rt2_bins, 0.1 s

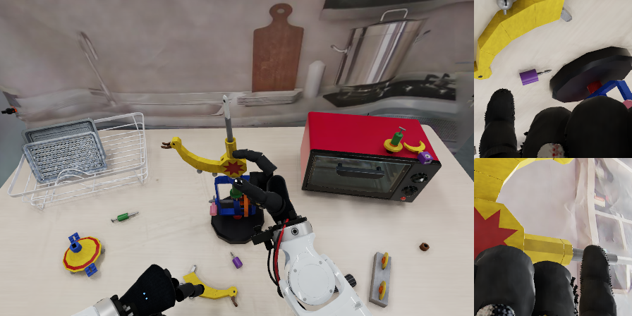R 425 5 311, 0 76 65, -100 -1 1, 51, tips -23 -122 197, -14 -193 196, -4 -127 90, 6 -125 86, 10 -127 69. L 255 128 83, -3 -22 -97, 86 -51 9, 49, tips -40 127 192, -32 186 187, -11 134 94, -1 132 80, 10 126 67. Camera 95 -10 697, 69 2 -72, 0 -100 -3

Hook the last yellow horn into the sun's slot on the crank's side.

0 128 128 128 128 128 128 103 128 128 128 128 128 128 128 128 128 128 128 128 128 128 128 125 129 125 127 133 128 134 129 129 128 129 127 128 128 128 128 128 128 128 128 128 128
